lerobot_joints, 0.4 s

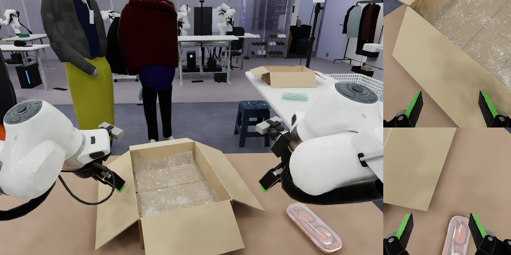R joints 18 -25 3 -157 1 160 -15, 458 -238 128, 46 17 -87, 54 -83 12, 85. L joints -21 -17 0 -156 -1 171 13, 485 226 105, 50 -18 -85, -49 -87 -10, 85. Camera -119 -19 554, 91 1 -41, 1 -100 -1
{"right_j1.pos": 17.6, "right_j2.pos": -25.1, "right_j3.pos": 2.9, "right_j4.pos": -156.7, "right_j5.pos": 1.4, "right_j6.pos": 160.2, "right_j7.pos": -15.2, "right_grip.pos": 100, "left_j1.pos": -20.9, "left_j2.pos": -17.1, "left_j3.pos": -0.1, "left_j4.pos": -155.5, "left_j5.pos": -0.9, "left_j6.pos": 171.5, "left_j7.pos": 13.3, "left_grip.pos": 100}

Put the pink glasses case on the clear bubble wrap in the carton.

{"right_j1.pos": 13.9, "right_j2.pos": -24.4, "right_j3.pos": 1.9, "right_j4.pos": -151.9, "right_j5.pos": 0.9, "right_j6.pos": 141.9, "right_j7.pos": -12.2, "right_grip.pos": 100, "left_j1.pos": -20.9, "left_j2.pos": -17.1, "left_j3.pos": -0.1, "left_j4.pos": -155.5, "left_j5.pos": -0.9, "left_j6.pos": 171.5, "left_j7.pos": 13.3, "left_grip.pos": 100}
